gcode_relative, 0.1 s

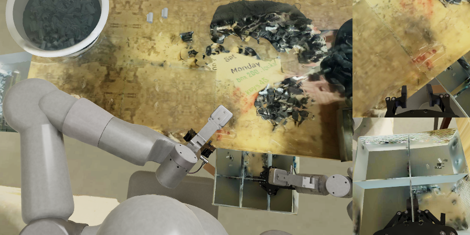R 191 -269 -58, 1 72 -69, 100 0 1, 3. L 285 -72 64, 39 -27 -88, -56 -83 1, 33. Camera 151 -7 958, 21 2 -98, 11 -99 0

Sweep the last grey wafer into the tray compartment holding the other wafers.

T1 G91 G1 X-0.8 Y-6.4 Z-0.1 A0.0 B0.0 C0.0 S0.0
T2 G91 G1 X2.4 Y4.6 Z2.5 A-0.3 B-0.2 C-0.1 S70.6
